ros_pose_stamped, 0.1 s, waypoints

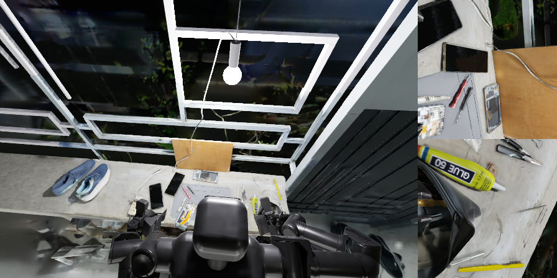R 293 -300 45, 57 -11 -82, 22 -93 28, 17. L 255 322 164, 78 -24 -58, -28 -96 3, 105. Camera -73 19 1199, 62 4 -79, 6 -100 0
right_pose: {position: {x: 0.2933, y: -0.2996, z: 0.0449}, orientation: {x: 0.942, y: 0.149, z: 0.284, w: 0.102}}
right_gripper: {position: 0.0169}
left_pose: {position: {x: 0.2551, y: 0.3220, z: 0.1640}, orientation: {x: 0.881, y: -0.118, z: 0.451, w: 0.077}}
left_gripper: {position: 0.1046}

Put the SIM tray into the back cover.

right_pose: {position: {x: 0.2870, y: -0.2982, z: 0.0662}, orientation: {x: 0.940, y: 0.150, z: 0.289, w: 0.100}}
right_gripper: {position: 0.0172}
